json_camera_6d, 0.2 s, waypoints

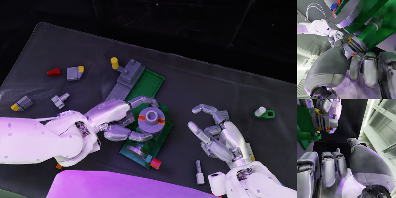R 111 52 621, -90 -44 4, -29 51 -81, 46, tips -49 -66 202, -45 -119 202, -21 -75 99, -2 -79 92, 15 -87 82. L 1 64 675, 85 34 40, 19 -91 38, 68, tips -56 60 201, -57 144 201, -20 75 102, 0 77 96, 19 83 84. Camera 796, 0 -40 -92
{"right": {"position": [0.111, 0.052, 0.621], "rotation": [-0.336, 0.739, 0.583, -0.290, 0.508, -0.811], "gripper": 0.046, "thumb": [-0.049, -0.066, 0.202], "index": [-0.045, -0.119, 0.202], "middle": [-0.021, -0.075, 0.099], "ring": [-0.002, -0.079, 0.092], "little": [0.015, -0.087, 0.082]}, "left": {"position": [0.001, 0.064, 0.675], "rotation": [-0.493, 0.251, 0.833, 0.185, -0.905, 0.383], "gripper": 0.068, "thumb": [-0.056, 0.060, 0.201], "index": [-0.057, 0.144, 0.201], "middle": [-0.020, 0.075, 0.102], "ring": [0.000, 0.077, 0.096], "little": [0.019, 0.083, 0.084]}}

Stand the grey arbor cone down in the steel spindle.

{"right": {"position": [0.111, 0.051, 0.621], "rotation": [-0.341, 0.743, 0.576, -0.289, 0.500, -0.816], "gripper": 0.048, "thumb": [-0.049, -0.066, 0.202], "index": [-0.045, -0.119, 0.202], "middle": [-0.021, -0.075, 0.099], "ring": [-0.002, -0.079, 0.093], "little": [0.015, -0.087, 0.082]}, "left": {"position": [0.001, 0.066, 0.681], "rotation": [-0.485, 0.255, 0.837, 0.187, -0.905, 0.383], "gripper": 0.025, "thumb": [-0.056, 0.060, 0.201], "index": [-0.057, 0.143, 0.201], "middle": [-0.020, 0.075, 0.102], "ring": [0.000, 0.077, 0.095], "little": [0.019, 0.083, 0.084]}}
